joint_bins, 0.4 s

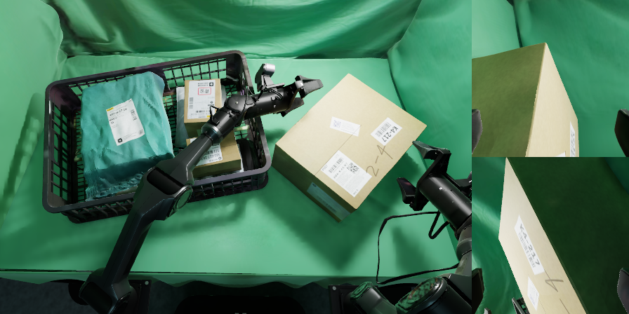R joints -49 80 -39 78 49 -15, 320 -410 169, 83 18 -53, -54 6 -84, 100. L joints -33 147 -134 -80 32 13, 520 -170 167, 40 -90 -20, -14 -27 95, 100. Camera 13 -10 886, 40 3 -92, 4 -100 -2

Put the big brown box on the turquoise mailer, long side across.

128 137 130 140 129 116 255 127 133 126 120 128 138 255
